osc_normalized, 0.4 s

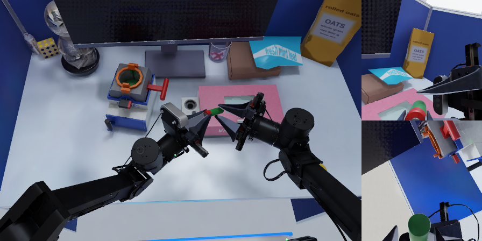R 352 -118 229, 53 85 -8, -47 20 -86, 32. L 338 -76 239, 62 -77 15, -77 -56 29, 17. Camera 7 20 851, 46 -5 -89, -6 -100 2

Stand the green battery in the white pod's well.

[-0.141, -0.253, -0.021, -0.144, -0.036, 0.000, -0.65, -0.038, 0.073, -0.026, 0.022, 0.017, 0.013, 0.92]
